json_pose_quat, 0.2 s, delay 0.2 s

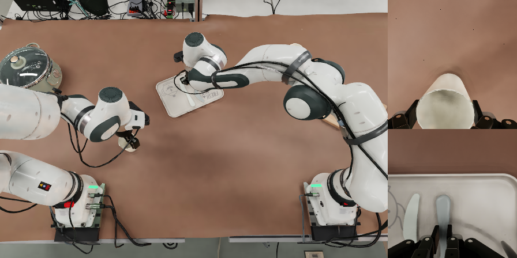R 533 46 24, 11 3 -99, 43 -90 2, 16. L 207 333 68, -11 10 -99, -67 -74 0, 78. Camera -120 34 1040, 37 1 -93, 0 -100 -1
{"right": {"position": [0.533, 0.046, 0.024], "rotation": [0.005, -0.974, -0.219, -0.058], "gripper": 0.016}, "left": {"position": [0.207, 0.333, 0.068], "rotation": [0.026, -0.931, 0.359, 0.068], "gripper": 0.078}}

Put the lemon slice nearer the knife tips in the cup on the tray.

{"right": {"position": [0.539, 0.049, 0.025], "rotation": [0.011, -0.974, -0.218, -0.067], "gripper": 0.032}, "left": {"rotation": [0.027, -0.930, 0.359, 0.068], "gripper": 0.037}}
